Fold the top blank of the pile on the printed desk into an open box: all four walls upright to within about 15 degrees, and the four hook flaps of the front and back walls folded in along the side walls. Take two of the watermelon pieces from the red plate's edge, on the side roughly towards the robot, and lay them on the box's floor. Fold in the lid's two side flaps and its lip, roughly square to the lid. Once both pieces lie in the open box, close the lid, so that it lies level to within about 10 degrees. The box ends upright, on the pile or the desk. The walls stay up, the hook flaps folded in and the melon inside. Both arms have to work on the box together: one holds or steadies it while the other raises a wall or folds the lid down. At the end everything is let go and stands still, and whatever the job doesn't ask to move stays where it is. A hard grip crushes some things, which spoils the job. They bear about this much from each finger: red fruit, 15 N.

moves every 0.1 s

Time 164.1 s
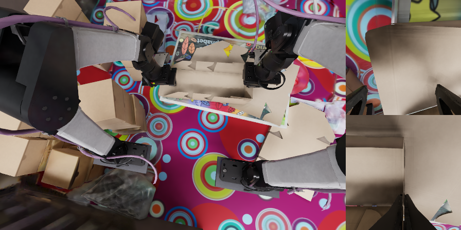C578 R556626301502600499599498487002 L479639313525597495596474486082

R497498500 L499495502
R498499501 L499498501
hold
hold
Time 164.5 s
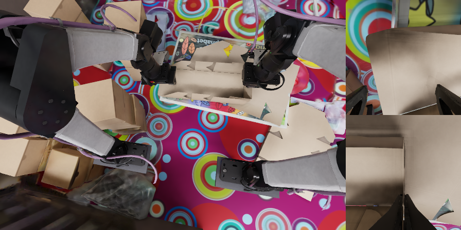C578 R556626301502600500599498487002 L479638313526597496596474486082

hold
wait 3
L501505500499500501494
L503509502499500501494
L505510502499500501490
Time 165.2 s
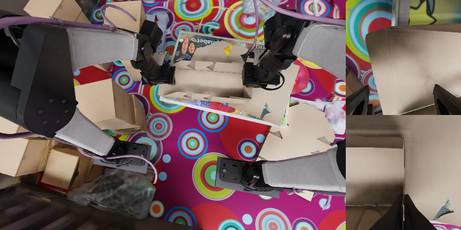C578 R556626301502600501599498487002 L479639313525597495596474486075

L506511501500500500494
L508507502500499500486
L509504503501499500489
L508503501501499505495
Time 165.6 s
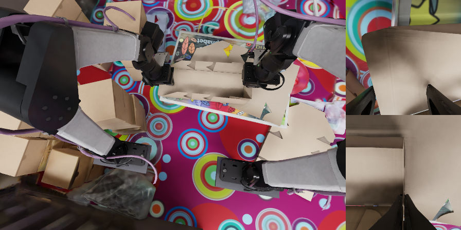C578 R556626301502600501599498487002 L480640313525597495596474486060

L506501502502499510500
L503500504503499516500
L500498506503499519500
L500498506503498520500
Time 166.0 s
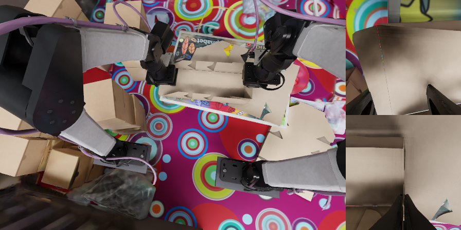C578 R556626301503600501599497487002 L481639313513599497598487484060

L499498504503498520500
L499499503503498517500
L498501502502498514500
L497504502501497505491
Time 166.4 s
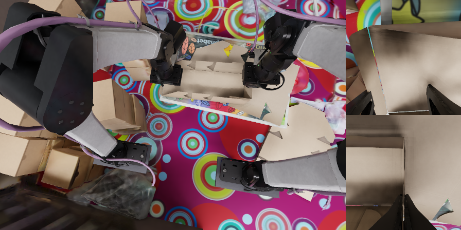C578 R556626301503600501599497487002 L483638313502600499599498483059

L498506503500497496491
L500506502499497493489
L503505502499498492494
L503504501500499495500
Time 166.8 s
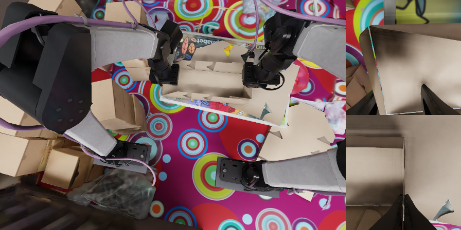C578 R556626301502600501599498487002 L482639313507600497599493486047

L503504501
L503504501
L503503500
L503503501
L502503501
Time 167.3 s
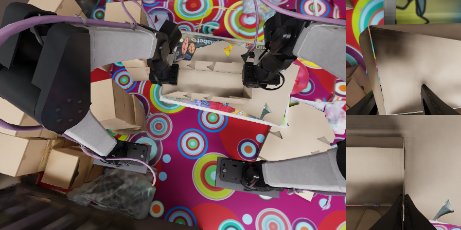C578 R556626301502600501599498487002 L482639313508600497599492486047

L502503501
L502503501
L502503501
L502503501
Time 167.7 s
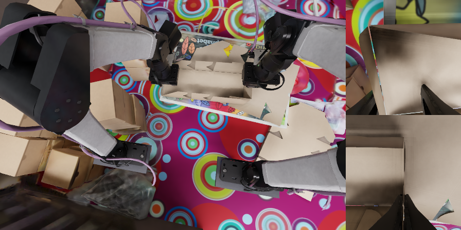C578 R556626301502600501599498487002 L482639313508600497599492486047

L502503501
L502503501
L502503501
L498502501501500500520
L495502502501500500520
L495490502500501500511
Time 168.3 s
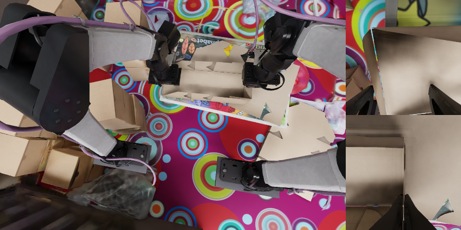C578 R556626301503600501599498487001 L482639313509600498599491486066

L495478501
L498467502501500502500
L501456504503500502500
L520462507508500504511
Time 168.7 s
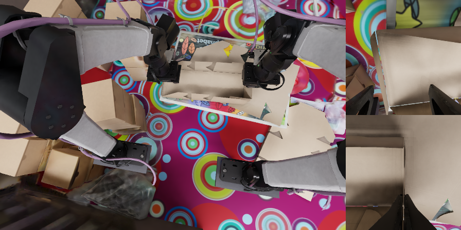C578 R556626301503600501599498488002 L483633314510599499598490485068

L535473506511499508511
L547486504513498511514
L548493506514496513509
L530507509512493512507
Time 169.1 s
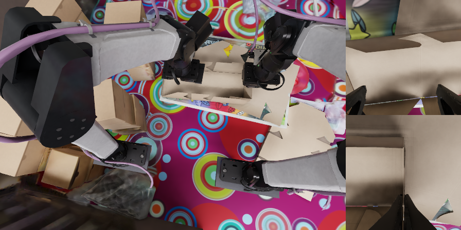C578 R556626301502600501599498488002 L501628313506599510598496479085

L515517511510492510500
L501521510507493507500
L496522512506494505500
L495520510505495504500
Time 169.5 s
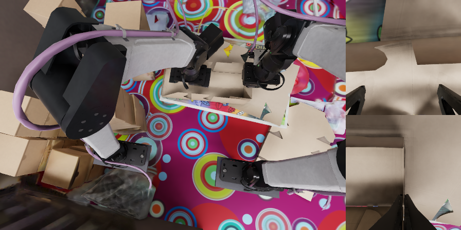C578 R556626301502600501599498488002 L504635313501599513598501482087

L495518507504496504500
R499491501498501500499 L496511507504497504500
R497482502497500500499 L495505506504497504500
R494471503497500500499 L494505506503497504500
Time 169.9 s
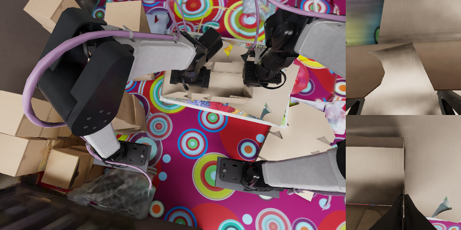C578 R556623301503600499599497488002 L504637314502599515599501483087

R491465503497500501499 L493505506503497505500
R486464502 L493505505502497505500
R483463500 L493505503502498505500
R479464499 L493505503501498505500
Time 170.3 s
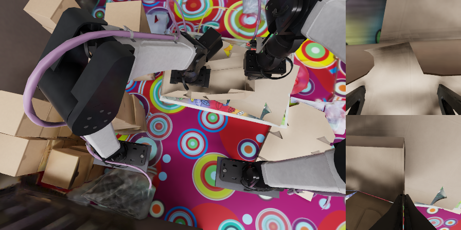C578 R552613303503600498599497489002 L504638315501599516599501484087

R476465500 L494504502501498504500
R473468500 L494504502501499504500
R472472500 L494504502501499504500
R473477501 L495504501500499504500
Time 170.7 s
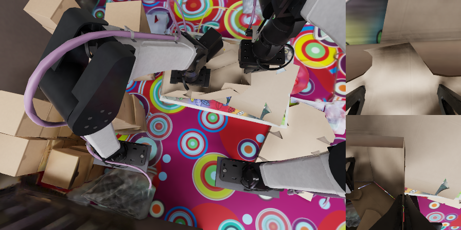C578 R545604304503600498599496488002 L504637315501599516599502485087

R474482501 L495504501500499504500
R477487502 L495504501500499503500
R480490502 L495505501500500503500
R487496502497501500499 L494489499501503502488
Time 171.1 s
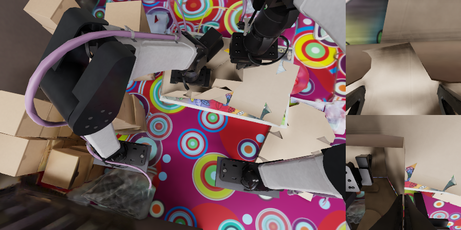C578 R538598305501600500599499488002 L504637315500599517599502485084

R494500501497501499499 L494474497502505501488
R499502500497502499499 L489454495505512498473
R501503500497502499499 L485435492506518494480
R501503501497501499499 L480431494509525488476
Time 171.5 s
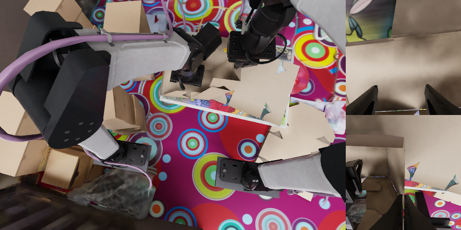C578 R536598305501600499599499488002 L500628314502598521597503476053

R501503501 L476439497509530485486
R501503501 L473456495508534486481
R501503500 L477465495508537485488
R501502500 L485467496510539483483
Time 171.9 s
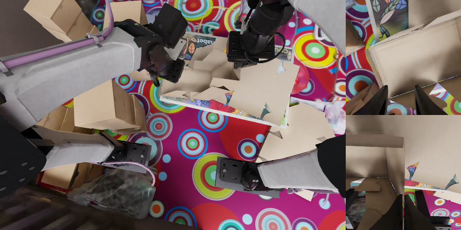C578 R536598305502600497599498488002 L487616313516596524589497454029

L489466496511540482489
L494468497513541481487
L497472497513541480492
L500477496513541480491
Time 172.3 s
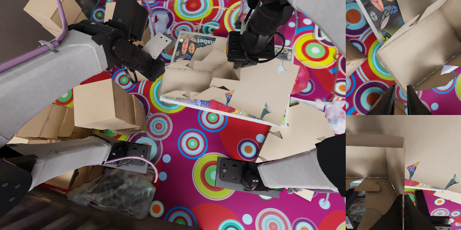C578 R536598305502600497599498487002 L479612314535591523571490430012

L503480496514541480495
L505482495515540480500
L506487493514540480500
L507491491512538480500
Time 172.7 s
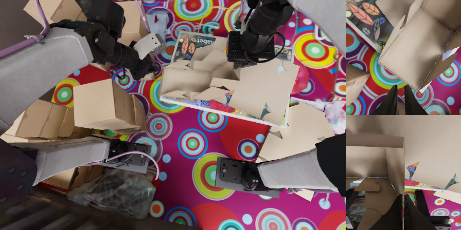C578 R536598305502600497599498487002 L476611315551584516545490411008

L508490491512537480500
L511484493511528482500
L513477497511520485500
L514474500510513487500
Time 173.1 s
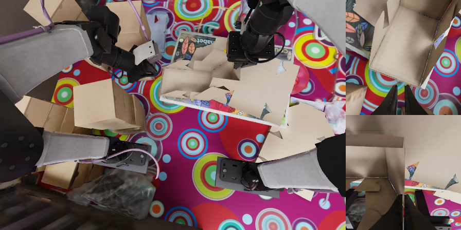C578 R536598305502600497599498487002 L475614312561579506523490403008

L512475501508508489500
L511477501506505490500
L510478501505504491500
L509480501504503492500
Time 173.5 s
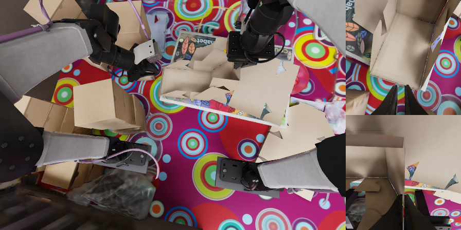C578 R536598305502600497599498487002 L477612312564577506518492402008

L507483501504502493500
L505488500502501495500
L503493499501500497500
L501498500
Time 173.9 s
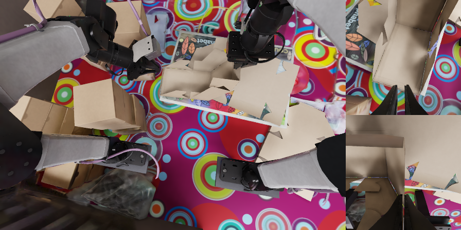C578 R536598305502600497599498487002 L478608312568573507516494402008

hold
hold
hold
R508504499 L498504500502507498491
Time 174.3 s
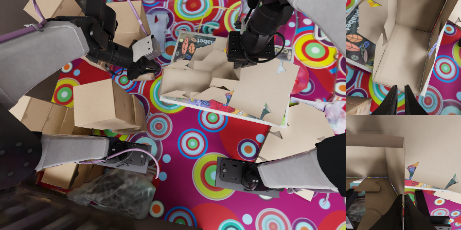C578 R536598305502600497599498487002 L478608312569572507516495401004

R515508498 L498506500504514494491
R522514496 L499508500505517493500
R527518495 L501510498504518493500
R527521495 L503507495502513495500
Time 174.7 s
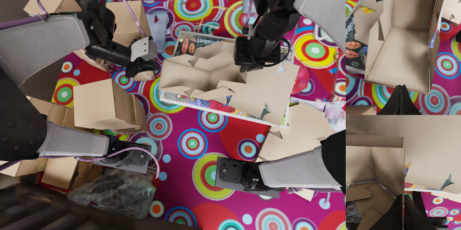C578 R544604304502600494599497485002 L477609313573568501503499400000

R526521496503497500499 L503503495501509497500
R524523497504497500499 L502503495500505498500
R522525498505496500499 L501503495499503499500
R519527500506496500499 L501504496
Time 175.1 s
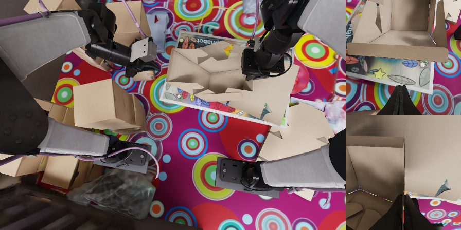C578 R551614301502600492599497485002 L478609313574567499497502400000

R516528501506497500499 L500505496497501500500
R511525503506497498499 L500505497497500500500
R507523505505497496499 L500504498
R504518505504497495499 L511503497498499497500
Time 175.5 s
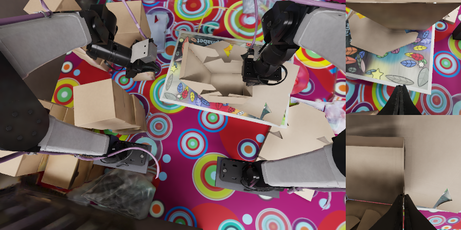C578 R554622301503600494599496486002 L478609312574567498497500400000

R503516504503498494499 L522503496499499494500
R502512502502499495499 L535505495499498490500
R501508500501499497499 L544505494500498488500
R501505499 L545501498501496487500
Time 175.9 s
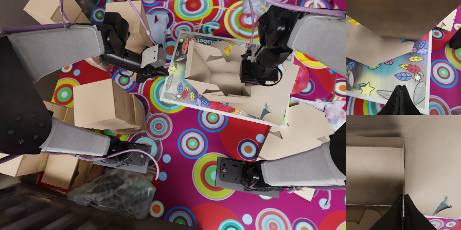C578 R555624302506600496599494487002 L487613308579561495496496400000

R501504498 L544496503503495486500
R501504498 L541492507504494486500
R501504497 L539491508505494486500
R501503497 L535489508506494487500
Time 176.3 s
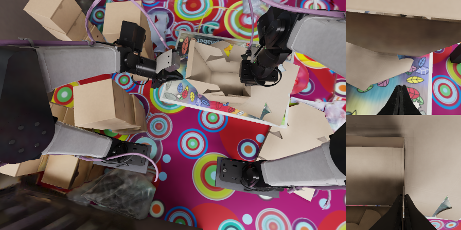C578 R555625302506600496599493487002 L499615306585552496499494400000

R501502498 L532487508506493487500
L530485509506492487500
L529484508506492487500
L528484508506491488500
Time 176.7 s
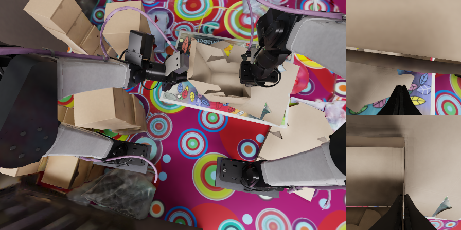C578 R555626302507600496599493487002 L507614305590543500503494400000

L527485509506491489500
L525489510506489492500
L523491511506488494500
L522492510506488496500
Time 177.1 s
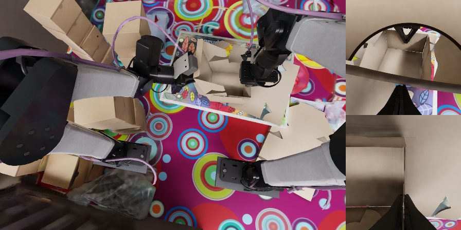C578 R555626302508600496599492487002 L515612304593537504507495400000

L521492510505488497500
L519494510505488498500
L516495510505488498500
L510496510504489498500
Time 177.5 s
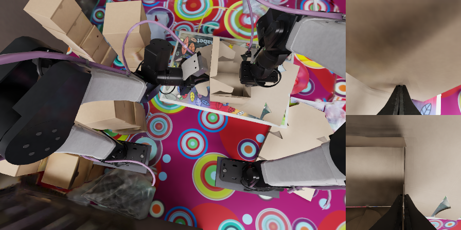C578 R555626302508600496599492487002 L521612304593537509512495401000

L505495510504491498500
L501494510504492498500
L501494508505494498500
L501495507505495498500
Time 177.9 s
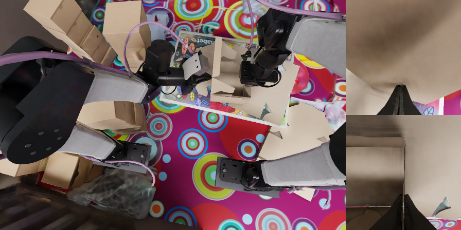C578 R555626302508600496599492487002 L521612305592537513515496401000

L501495506504495498500
L501495505504496498500
L501495504503497498500
L501496503503498499500
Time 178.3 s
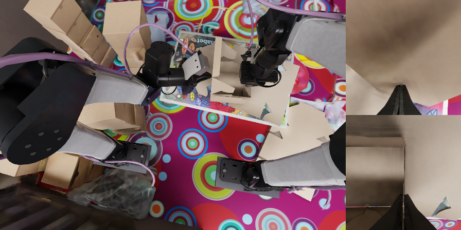C578 R555626302508600496599492487002 L521611306592535517519498402000

L501497502
hold
hold
hold
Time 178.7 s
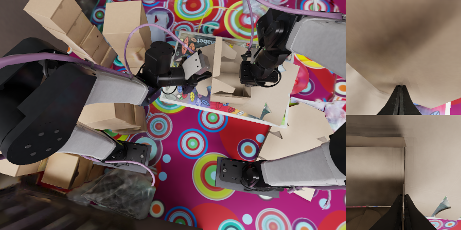C578 R555626302508600496599492487002 L521611307592535518520499402000

hold
R500500499500500500529
R500500500500500500529
R500500500500500500519
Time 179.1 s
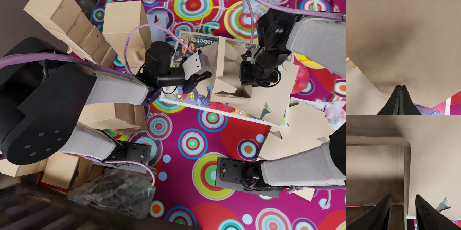C578 R555626302508600496599492487029 L521611307592535518520499402000

hold
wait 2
R500485500500500500505 L497497500
R500470500500500500505 L495495500499501502500
R505452502501500500510 L491492501499501503500
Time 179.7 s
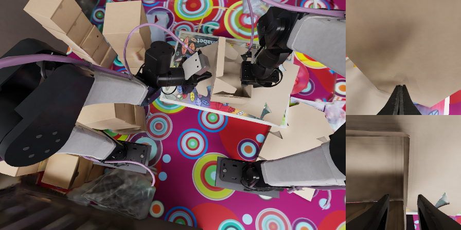C578 R555623301508599494599492488035 L521611306592536518520499402000

R510437506503499500508 L489488501499501504500
R536451506506498500506 L487486503499501504500
R560471502507496500500 L487486504499501505500
R578493499506494499500 L490489504499502504500
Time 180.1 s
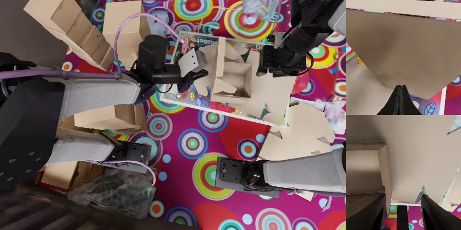C578 R567611303507600499598493484043 L517607307590539518520499402000

R581501504507491499500 L493493502499502504500
R578503511510488498500 L494496501499502503500
R578506516511487498500 L495495501
R580508522513486498500 L497492503
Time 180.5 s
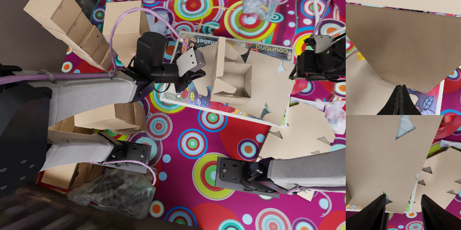C578 R593614301507600504599494486043 L516608306588543517519498402000

R581508525514486498500 L499490504
R578517528515486497500 L500490504
R575525529515486497500 L500490505
R566538532515486497500 L500490505
